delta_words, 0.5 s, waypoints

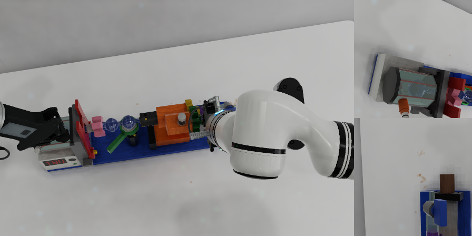R 59 664 328, -9 87 49, 14 50 -86, 22. L -190 602 275, 46 87 20, 79 -50 35, 0. Camera 785, 0 89 46, 100 0 0

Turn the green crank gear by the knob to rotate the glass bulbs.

R right 1 away 2 cw 1 close 22 L right 0 tipaway 0
